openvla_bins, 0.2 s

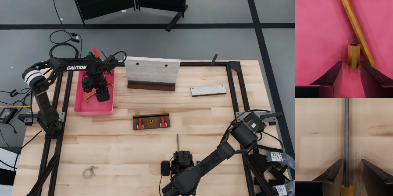R 150 293 996, 2 -7 100, 100 1 -2, 21. L -230 -38 1143, -4 43 90, -26 -87 41, 20. Camera 1041, -1 -41 -91

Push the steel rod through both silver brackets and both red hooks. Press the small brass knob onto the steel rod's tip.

132 128 128 128 128 128 67 125 129 128 128 128 128 58
